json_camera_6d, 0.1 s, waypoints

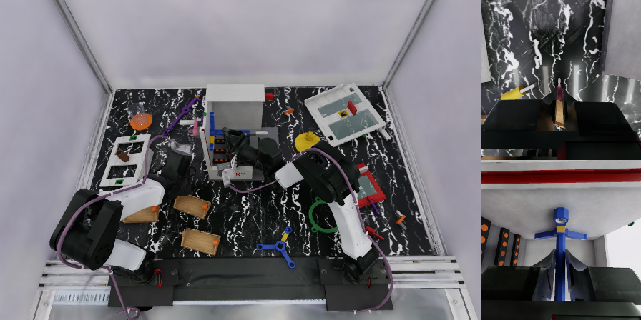R -49 -86 1021, -87 -41 28, -2 -53 -85, 18. L -191 88 1042, 2 -10 99, 100 1 -2, 9. Camera 959, -1 -52 -86
{"right": {"position": [-0.049, -0.086, 1.021], "rotation": [-0.499, 0.740, -0.451, -0.019, -0.530, -0.848], "gripper": 0.018}, "left": {"position": [-0.191, 0.088, 1.042], "rotation": [0.009, -0.995, -0.102, 1.000, 0.011, -0.018], "gripper": 0.009}}

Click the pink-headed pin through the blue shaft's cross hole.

{"right": {"position": [-0.058, -0.083, 1.019], "rotation": [-0.501, 0.741, -0.447, -0.021, -0.527, -0.850], "gripper": 0.000}, "left": {"position": [-0.231, 0.085, 0.998], "rotation": [-0.183, -0.976, 0.119, 0.981, -0.190, -0.049], "gripper": 0.000}}
